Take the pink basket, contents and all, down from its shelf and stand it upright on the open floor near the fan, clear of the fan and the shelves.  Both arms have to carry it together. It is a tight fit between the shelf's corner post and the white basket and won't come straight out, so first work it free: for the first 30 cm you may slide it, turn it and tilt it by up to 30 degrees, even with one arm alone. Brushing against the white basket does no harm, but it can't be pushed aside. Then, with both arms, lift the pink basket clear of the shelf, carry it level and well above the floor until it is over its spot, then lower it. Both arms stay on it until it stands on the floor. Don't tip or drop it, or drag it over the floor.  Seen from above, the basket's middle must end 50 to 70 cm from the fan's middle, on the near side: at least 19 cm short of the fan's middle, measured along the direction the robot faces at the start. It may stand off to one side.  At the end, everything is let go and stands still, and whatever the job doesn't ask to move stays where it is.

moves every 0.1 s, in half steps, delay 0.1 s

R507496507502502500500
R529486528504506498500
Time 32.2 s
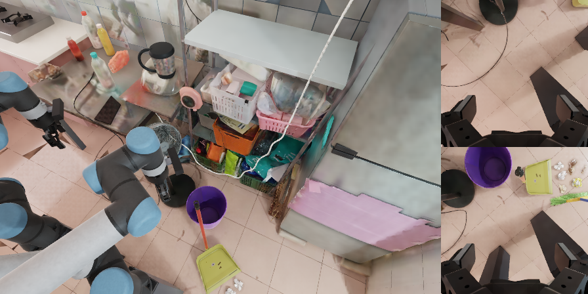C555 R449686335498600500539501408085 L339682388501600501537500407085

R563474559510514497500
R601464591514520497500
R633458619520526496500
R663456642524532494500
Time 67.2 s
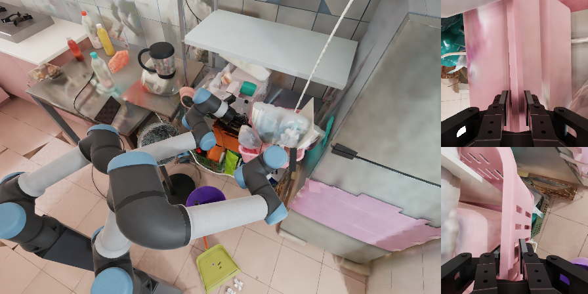C555 R563715384524584548491551414009 L536711428576564491560424475017

L502498498502500500483
L502494498502500500484
L502492498
L502492498
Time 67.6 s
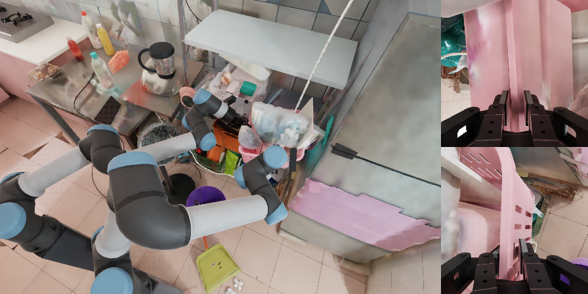C555 R563715384524584548491551414009 L536712428576564492561425474016

L502492498
L502492498
L502492498
L502492498
L502492498
L502492498
L502492498
L502494498
L502494496
L502492498
R495494490 L497484486498500496490
R492486479498498498491 L492474477
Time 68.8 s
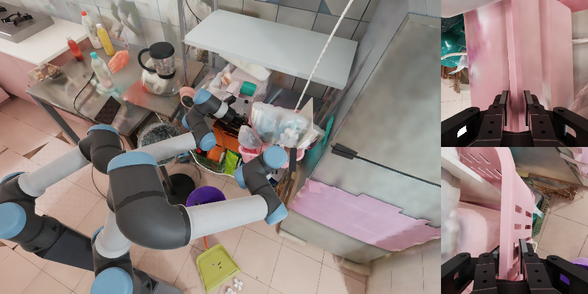C555 R563715384524584548491551415009 L536712428576564492561425475016

R485476465496498500491 L484462461
R480472458 L482454455
R475470450 L477448448498500500490
R473468448498498504491 L475446444
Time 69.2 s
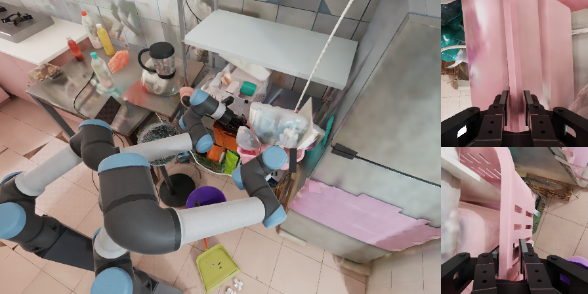C555 R560709377524585547492550414009 L532707421576564491561424476016

R473466446 L475444442498498500490
R475466446496498504491 L475444442498498500490
R475468446 L475446442
R475470448496498504491 L475448444498498500490
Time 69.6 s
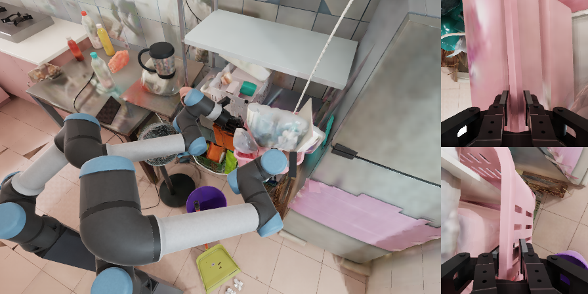C555 R556702369522586546493549413009 L527700412575565491562425478016

R478476454 L479452450
R480478460 L482456457
R488492475 L490468473
R493500487 L497476484
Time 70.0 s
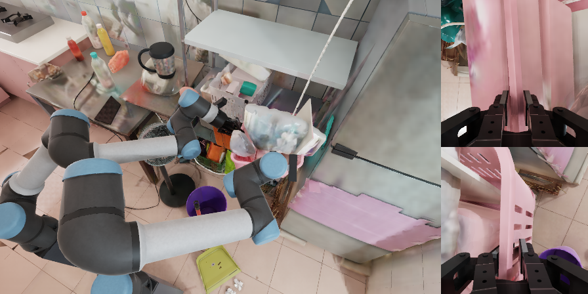C555 R553696362521586546493548413009 L523695405575565491563425479015

R498510496 L501486494
R498510496 L501486494
R498510496 L501486494
R500510496 L501486494
R500510496 L501486494
R500510496 L501486494
R489508493498500504491 L491486489500500500490
R481508488 L480486484
R473508484498498504491 L472484480500498500490
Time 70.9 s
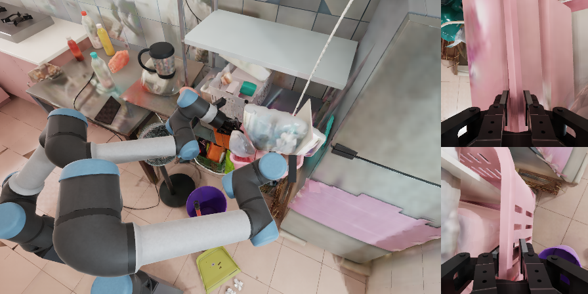C555 R551696361520587545493547412009 L522695404575566492564426479015

R473508484 L472486480
R473508484500496502491 L472486480500496498490
R473508484 L470486479
R473508484 L470484479
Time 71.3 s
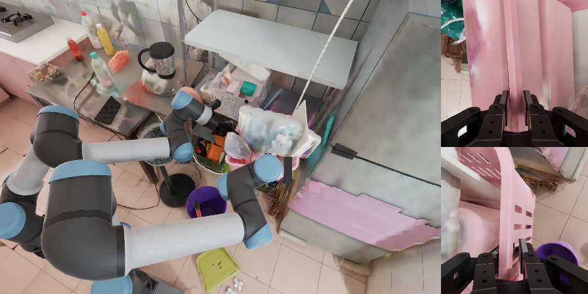C555 R547696359519587546495548412010 L517695401575566493564426481015

R475508486500498502491 L474484482502498498490
R475508486 L474486482
R475508486 L474486480
R473508484500498502491 L470486481500498498490
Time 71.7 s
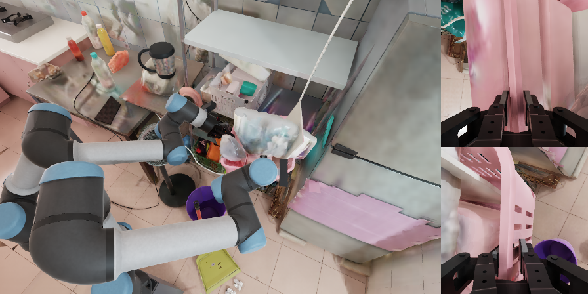C555 R542696357518587546496548412010 L511695399575566494564426481015

R473506484 L472486480
R473506484500496502491 L472486478
R473508484 L470486481502498498490
R473508486 L470486481
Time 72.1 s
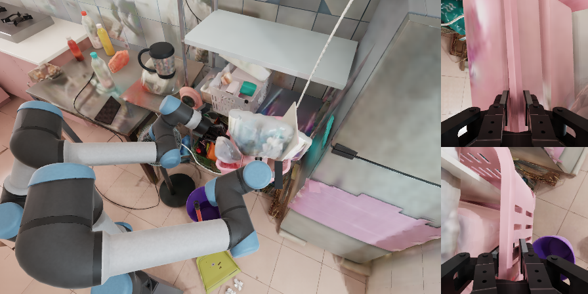C555 R538696355518587547498548412010 L506695396575566495565426482015

R473508486500498502491 L470488481502496498490
R473508486 L472486480
R473508484500496502491 L472488480
R473508484 L472488480500498498490
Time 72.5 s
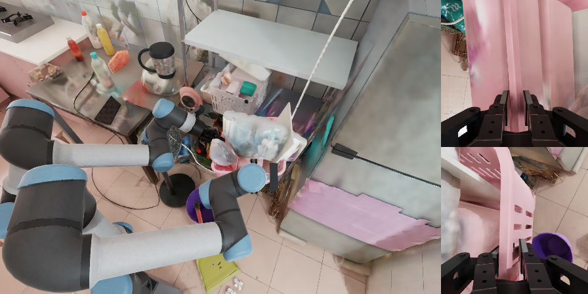C555 R533696353517586547499548412010 L501694394575566497565426483015

R473508484 L470488481
R471508487500498502491 L470488481500496498490
R471508487 L470488481
R473508486500496502491 L470488481
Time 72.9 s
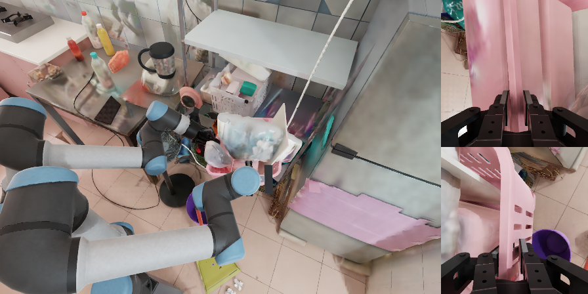C555 R528696351516586548501548412010 L495694391575566499565426485015

R473508486 L472488480500498498490
R473508486 L472488482
R471508487500498504491 L470488483500496498490
R469508489 L468488483
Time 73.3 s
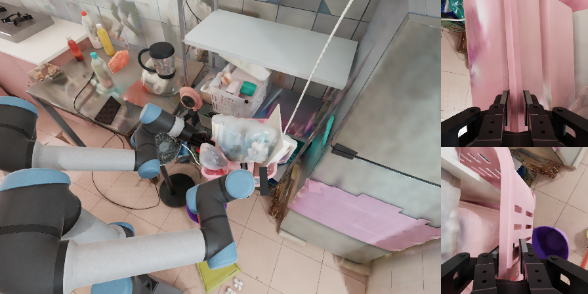C555 R524696349516586548502548413010 L490694389575566500566426486015

R469508489500496504491 L468488483502496500490
R471508489 L469490485
R471508489 L471490485
R469510491500498502491 L469492485500498498490
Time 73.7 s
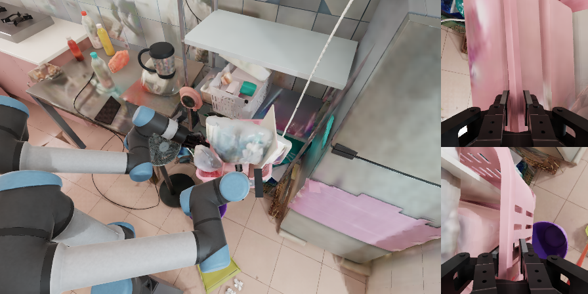C555 R519696347514586549504549413010 L484694386574567502566426486015

R471508491 L471492485
R471508491500496502491 L469492487
R469508493 L469490489500498498490
R467510495 L467490489
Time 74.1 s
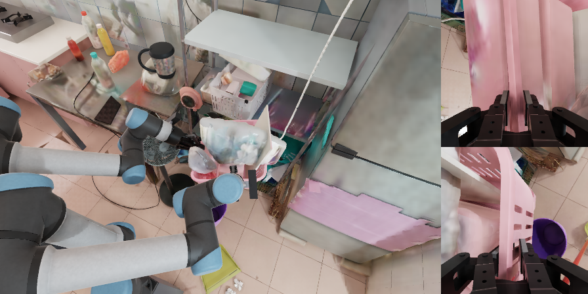C555 R514696346514586549506549413010 L479694385575567502566426487015

R467510495498498504491 L467492489500496498490
R469508495 L467490491
R467508495500496504491 L467490491500496498490
R467508495 L467490491
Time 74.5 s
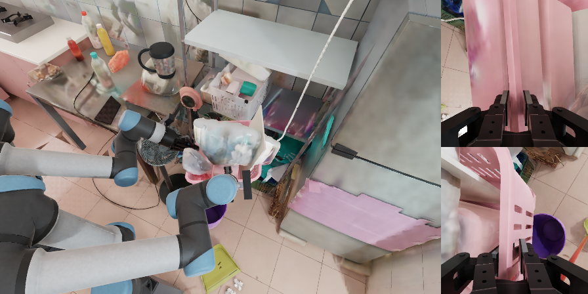C555 R509695346512586549507548413010 L473694383574567504567426489015

R467510495500496502491 L467492491
R470510497 L467492493502498498490
R468510499 L467494495
R468510501500498502491 L468492497500496498490
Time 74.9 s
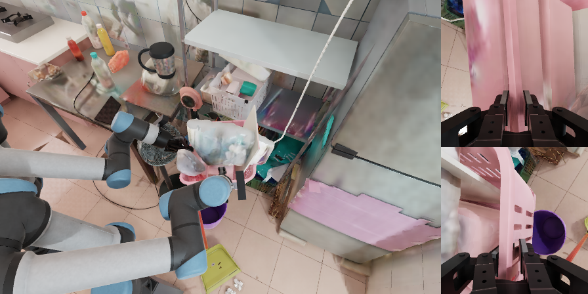C555 R504695345512586550508549413010 L467694382574567506567426490015

R466508501 L466492497
R466508501498496504491 L465492495500496500490
R466508501 L465492495
R466510501498496504491 L465492495502496500490
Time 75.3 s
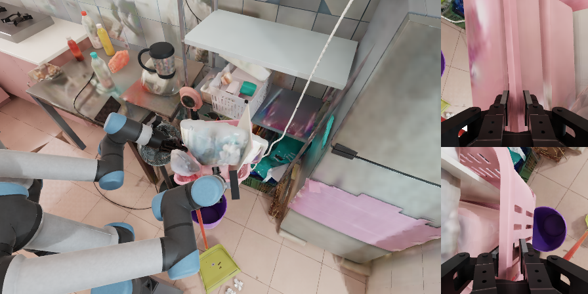C555 R498695345510586549510549413010 L461693382574567507567427491015

R468510501 L468494497
R466508503500496502491 L466494497
R466508505 L468494499500498498490
R466508505 L464494499
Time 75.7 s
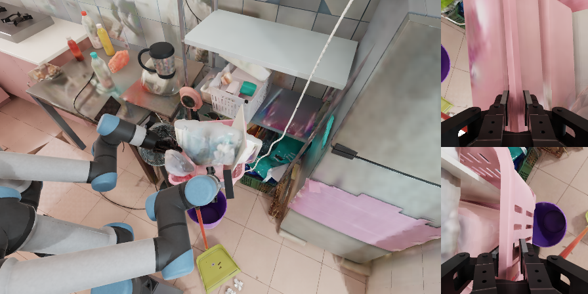C555 R493695346510586550512549413010 L455693382574567508567427492015

R466510505500498502491 L466494501500496498490
R466510505 L466494501
R466508505500496502491 L466494501
R466508507 L466494501500498498490
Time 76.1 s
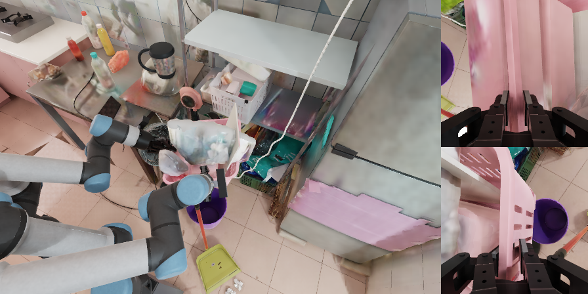C555 R488695347509586550513549414010 L449693382574567510567426494015

R468508507498496504491 L466494499
R468508507 L466496501500496500490
R466508507498496502491 L466496503
R467508509 L466496505
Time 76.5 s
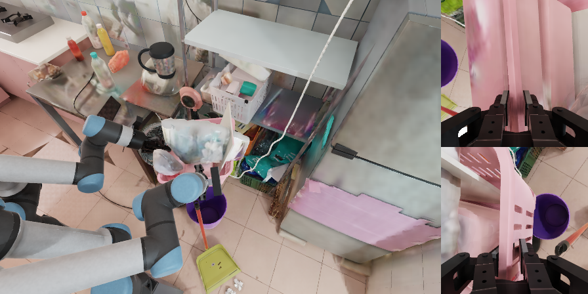C555 R482695348508586550514549414010 L443693383573567511568427495015

R467508509500496502491 L466496505500498498490
R467508509 L466496503
R467508509 L466496503
R467508509500498502490 L464496505500498500490
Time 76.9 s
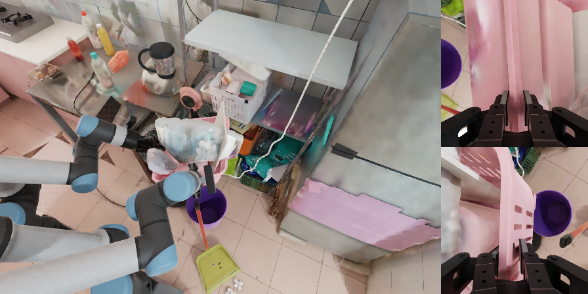C555 R477695350507586550516549414010 L438693384574567512567426496015

R467508509 L466496503
R469508509498496502490 L466498503500496500490
R469508511 L466498505
R467508511498496502490 L466498503
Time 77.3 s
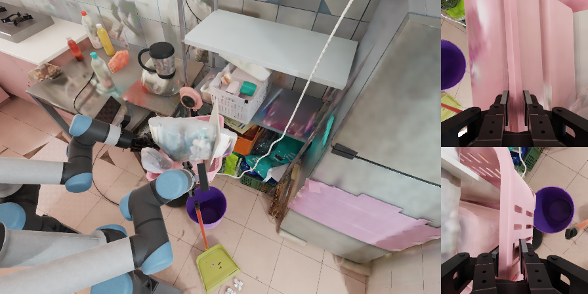C555 R472695352506586550517549414010 L432693385573567514568427498015

R467508509 L466496503500498498490
R467508509500496502490 L466498503
R469508509 L466498503500498498490
R467508511 L466496503
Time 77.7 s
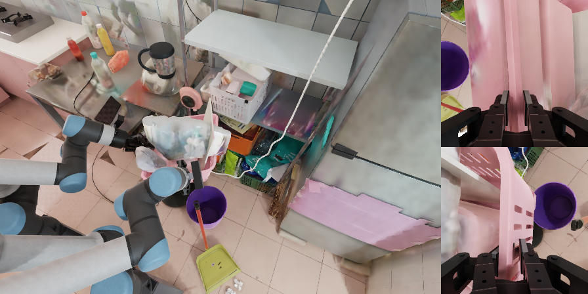C555 R466695353505586551519549415010 L426693386573567515567426499015

R469508509500498502490 L466498503500498500490
R467508509500496502490 L466498503
R469508509 L466498503500498500490
R467508511 L464498503
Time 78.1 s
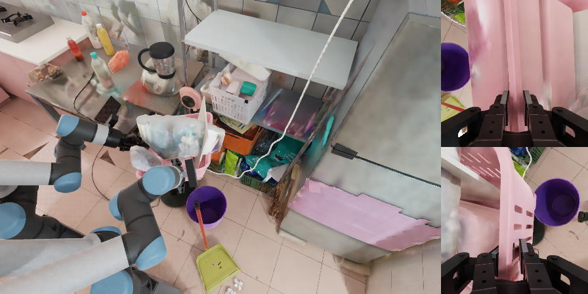C555 R461695355504586551521549415010 L420693387573567516568426500015

R469508509498498502490 L466498503500496500490
R467508509498496502490 L466500503
R469508509 L466500503
R467508509 L466500503500498498490
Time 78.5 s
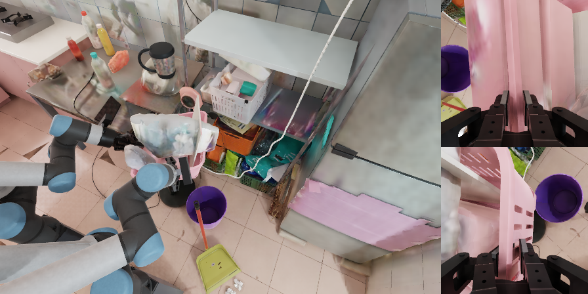C555 R456695357503586551522549416010 L414693388572567518568426501015

R469508509500496502490 L466500503
R469508509 L466500503500498500490
R469508509 L466500503500498500490
R467508509498498500490 L466500503
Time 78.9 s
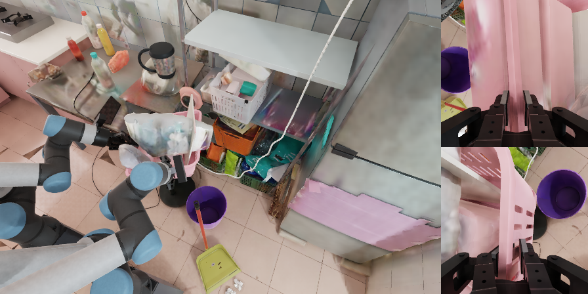C555 R450695358502586551523550416010 L408693389572567519568426502015

R467508509 L464500503500498500490
R467508509498496500490 L464500503500498500490
R467508509 L466500501
R469508509500496502490 L466500501500498500490
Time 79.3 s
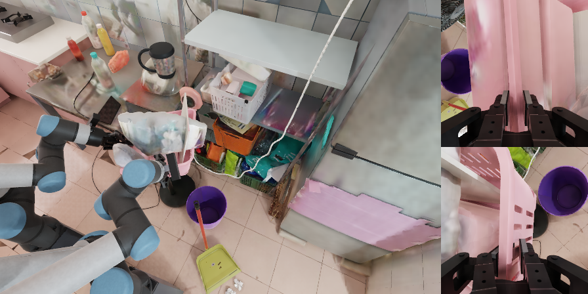C555 R445695360502586551525549416010 L402694390572567520568426504015

R469508509 L466500503502498500490
R469508509500496502490 L466500501
R469508509 L466502503500498500490
R469508509498496502490 L466502501
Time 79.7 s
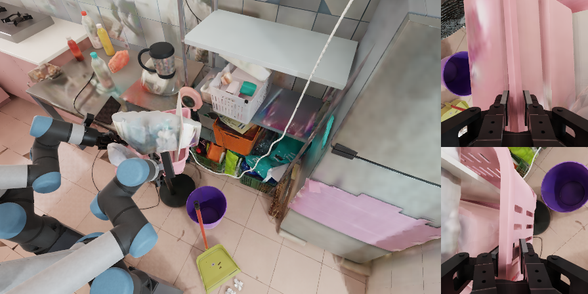C555 R440696362501586552527549417010 L396694391571567522567426504015

R469508509 L466502501500496500490
R469508509498496502490 L466502501
R469508509 L466502501
R467508509500496500490 L466502503500498500490
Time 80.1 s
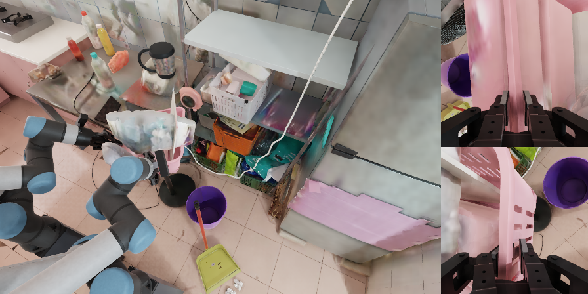C555 R434696363500586551528549418010 L390694391571566523567426505015

R469510509 L466504501
R469508509498496502490 L466504501
R469510509 L466504501500498500490
R467510509498496502490 L466502501
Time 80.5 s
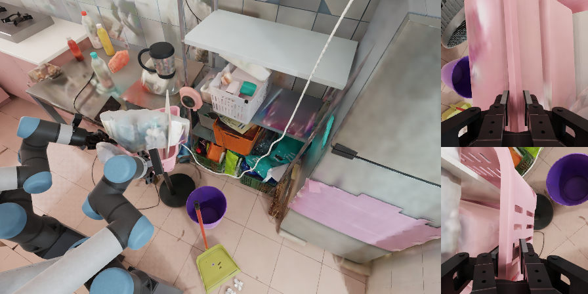C555 R429696364499586551529549418010 L384694392571566524567426506015

R469508511 L464504501500496500490
R467508509500496500490 L464502501
R469510509 L466504501
R469508509498496500490 L466502501498498500490
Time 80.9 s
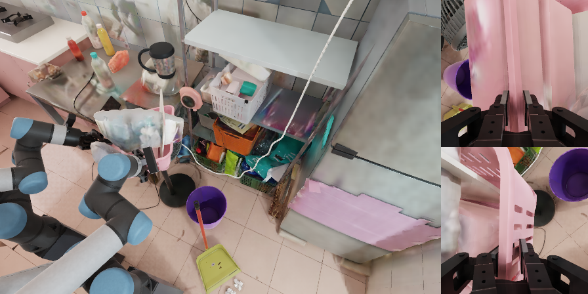C555 R423696366498586552531550419010 L378694393570566526567426508015

R469510511 L466504501
R469508509498496502490 L466502501500496500490
R469510509 L468502501
R469508509500496502490 L468502499
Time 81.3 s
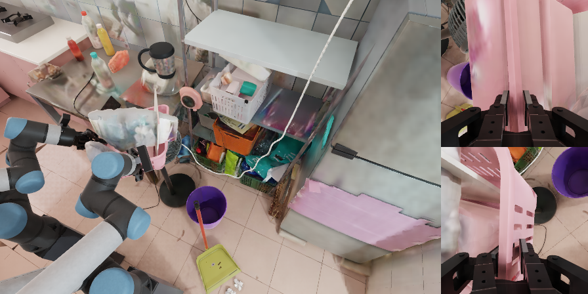C555 R418697367497586551532549419010 L373695393570566527567426509015

R467510511 L466504501500498500490
R469510509498496500490 L466504499
R469510509 L466504499498498500490
R469508509498496500490 L466502499
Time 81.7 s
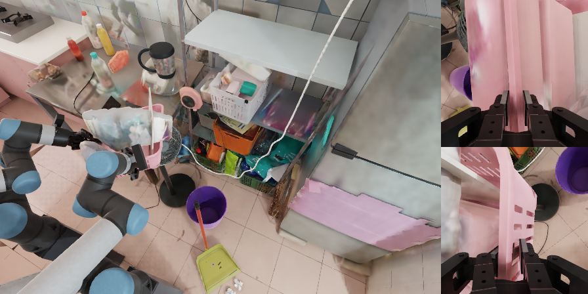C555 R412697369496586551534549420010 L366696394569567528567426511015

R469508511 L466502501500498500490
R469508511500496500490 L468502501
R471510511498496500490 L468502499500496500490
R471508511 L468502499
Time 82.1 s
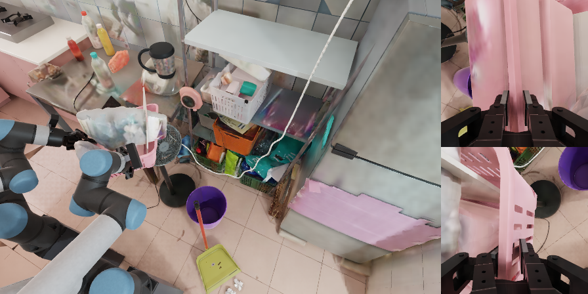C555 R407698370495586551535550421010 L360696395568567529567427512015

R469510511498496500490 L468504499500498498490
R469510509 L468504501502498498490
R469510509500496500490 L468504499
R469510511 L468502499
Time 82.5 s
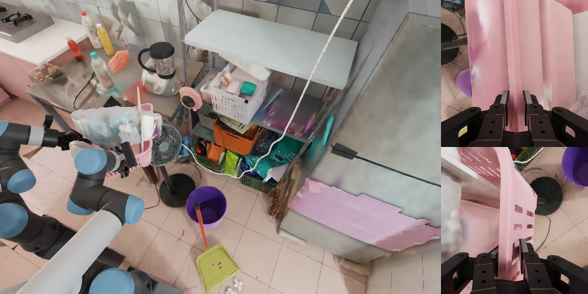C555 R401698372494586551537549421010 L355697395568566531566426513014

R469510511500496500490 L468502501500498500490
R471510511498496500490 L468504499
R471510511 L468506499500496500490
R469512511498496500490 L468506499
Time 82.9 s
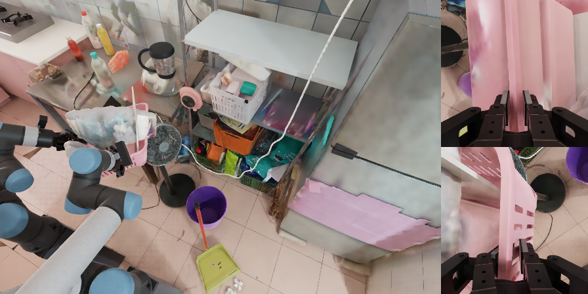C555 R396699373493586551538549422010 L349698395567567532566426515015

R469512511 L468506499
R471512511500494500490 L468506499500498498490
R471512511 L470506499
R471512511 L470506499500496498490
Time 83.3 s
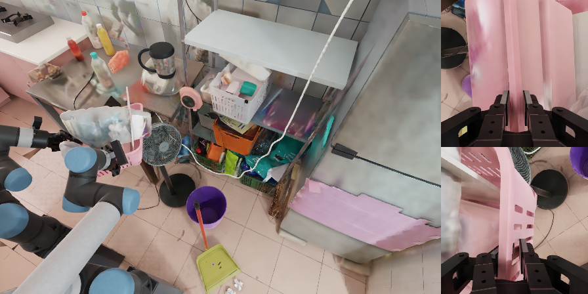C555 R390701374491586551540549423010 L343699396567566534565426516015

R469512511498496500490 L470506499
R471514511 L468508499
R471514511498494500490 L470510499500498500490
R471516511 L470510499
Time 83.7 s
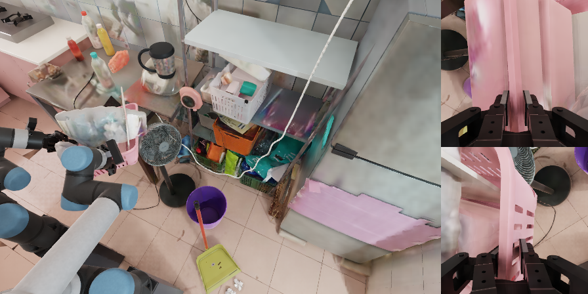C555 R385702376490586550542549424010 L337700396566566535565426517015

R471514511500496500490 L470510499500496500490
R469514511 L468510499
R471514511500496500490 L470510499500496500490
R469516511 L470512499
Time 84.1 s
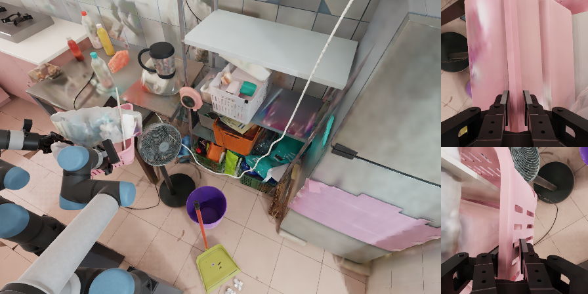C555 R380704377489586550543549425010 L331702396565567537565426519015

R471514511500494498490 L470512499500496500490
R469516511 L470512499
R471516511500494500490 L472512499500498498490
R471518511 L472514499500498498490
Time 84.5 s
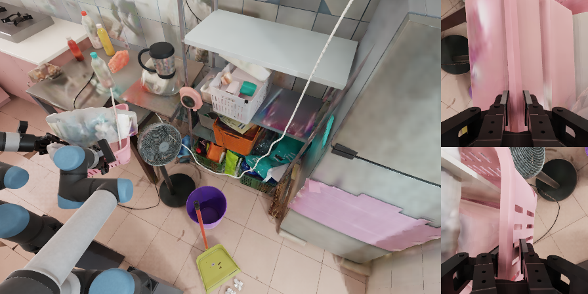C555 R375706379488586550545549426010 L325704397564567538565427521015

R471518509498496500490 L472514497500496498490
R471518511500496498490 L470514497
R471518511500494498490 L470514499500496500490
R471518511 L472514499
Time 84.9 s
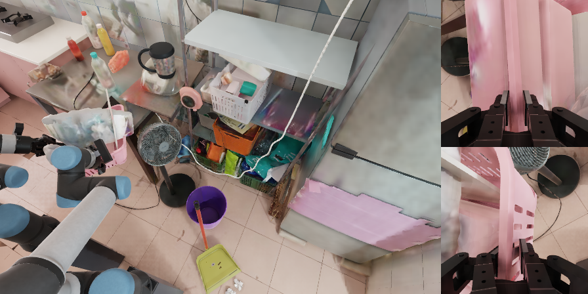C555 R370708380487586550547549427010 L320707397563567540564426522015

R471518509498496500490 L472514499
R471520511 L472514499500498500490
R471520511500496500490 L472516499500496500490
R471520511500496500490 L474516498
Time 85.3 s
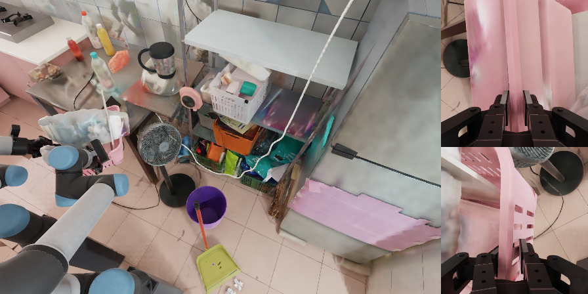C555 R365711381486586549549549428010 L315709397562567541563427524015

R471520509500494500490 L474516498502496500490
R471520511 L472516497
R471520511500494500490 L472516497500496498490
R471520511 L472516497
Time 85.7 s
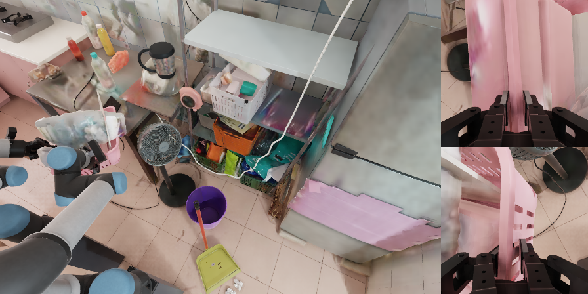C555 R360714382484586549551549429010 L309712397561567543563426525015

R473520510500494500490 L474516498500496498490
R471520511 L474516498
R471520511500494500490 L474516498500496500490
R471520509 L472516497
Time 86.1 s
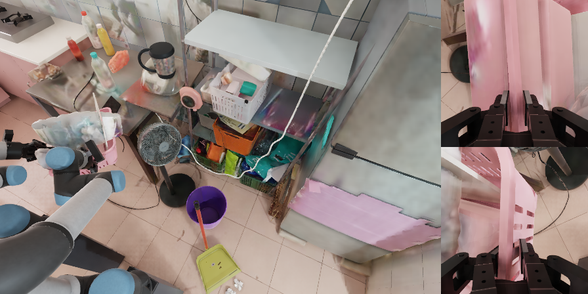C555 R355717384483586548552549430010 L304715397560567545562426527015

R471520509500494500490 L472516497500496500490
R471520509 L472516497
R471520511500494498490 L474516496500494500490
R471520511 L472518497
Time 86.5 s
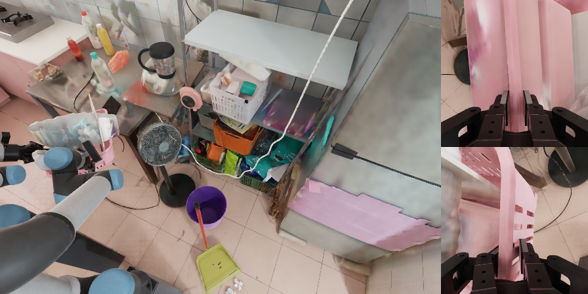C555 R350720385482586547554549432010 L299718396559567546561426529015

R471520511500494500490 L474516496500496500490
R471522509500494500490 L474516496502496498490
R471520509500494500490 L474516496
R471520509502494500490 L473518494500494500490
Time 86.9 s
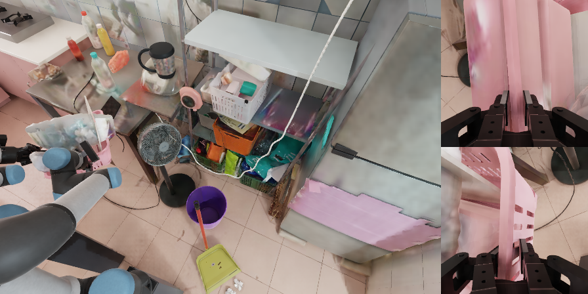C555 R345723386480586547557549434010 L294721396557566548560426531015

R470520507 L473518494
R471520509500494500490 L473516494500494500490
R468522507500494500490 L471518495
R469520509500492500490 L473518494500494498490
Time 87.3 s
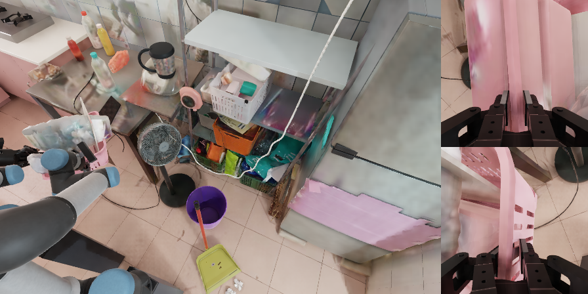C555 R340726387479586546559549436010 L289724395555567550559426533015

R470522507 L473518494
R470520507500494500490 L475516492500494500490
R470522505500494500490 L473518490
R470522507500492500490 L475518490500494500490
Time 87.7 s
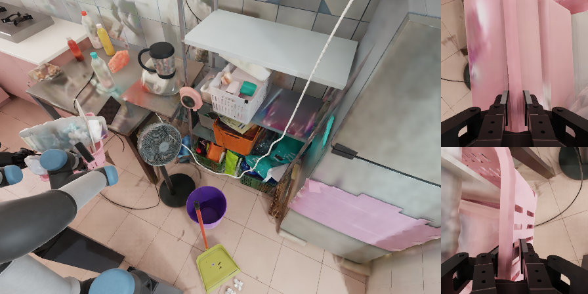C555 R336729388477586546561549438010 L284727394554567552558426535015

R470522505500492500490 L475518490500494500490
R470522507500494500490 L475518492500494500490
R470522505500494500490 L473518490500494500490
R468522505500494500490 L473520490500494498490
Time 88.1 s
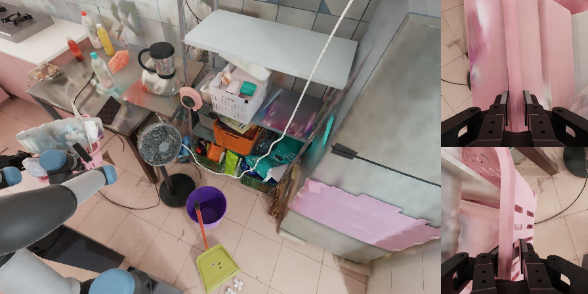C555 R331732389476586544563549440010 L279730393552567554557427537015

R470522505500492500490 L475518490500494498490
R470522505500492500490 L477518490500494500490
R470522505502492500490 L477518488500494500490
R470522503502492500490 L477518488502494500490
